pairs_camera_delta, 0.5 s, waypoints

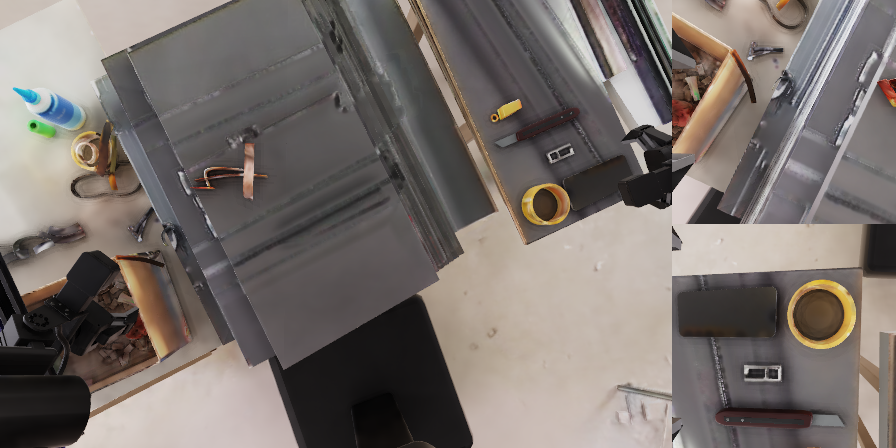R 557 -104 907, -8 -6 99, -40 -91 -9, 107. L -363 128 793, 10 -13 99, 80 60 0, 63. Camera 1133, 3 -4 -100

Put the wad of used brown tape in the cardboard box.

R: position x=+7 y=+5 z=-7 rotation rx=-0.1 ry=+0.2 rz=+0.1 | L: position x=+2 y=-4 z=+1 rotation rx=+0.2 ry=+0.4 rz=+0.6 grip=+1
